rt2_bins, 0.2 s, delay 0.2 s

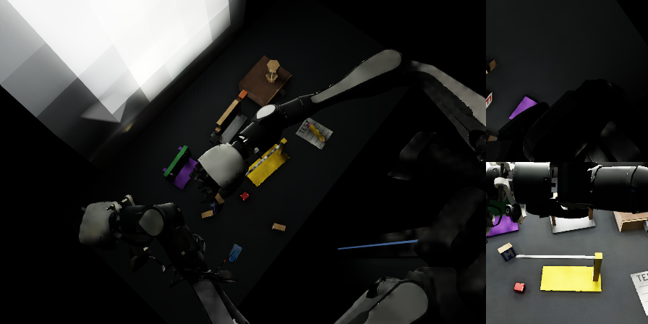R 388 253 198, -59 60 -55, 33 79 51, 15, tips -48 -91 64, -48 -51 68, -30 -74 2, -42 -74 -12, -52 -71 -29. L 518 447 208, 14 -12 -98, 69 72 0, 30, tips 11 -97 78, 11 -41 79, 18 -73 14, 36 -72 6, 55 -70 -2. Camera 239 317 1011, 19 -21 -96, -76 -65 0

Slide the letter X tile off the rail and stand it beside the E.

0 123 130 133 151 117 140 255 128 128 128 128 128 128 128 128 128 128 128 128 128 128 128 128 128 128 128 128 128 161 128 128 128 128 128 128 128 128 128 128 128 128 128 128 128
